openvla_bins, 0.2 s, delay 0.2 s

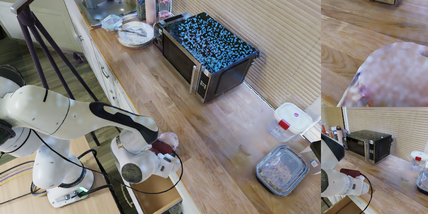R 24 192 980, 34 -5 94, 86 42 -29, 76. Camera 983, 0 -57 -82

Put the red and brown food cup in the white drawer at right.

115 145 119 128 133 135 210
